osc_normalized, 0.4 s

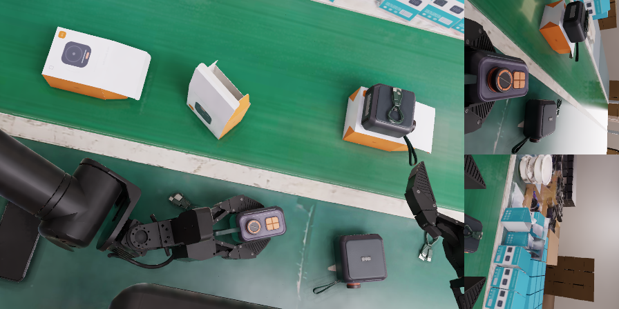R 376 -354 255, 94 23 -26, 25 -97 3, 108. L 233 -123 48, 34 -84 -43, -93 -37 -1, 55. Camera 159 35 845, 23 -10 -97, 19 -97 15

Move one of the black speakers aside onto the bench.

[0.000, 0.000, 0.000, 0.000, 0.000, 0.000, -1.00, -0.002, -0.002, -0.031, -0.006, -0.004, 0.003, -0.74]
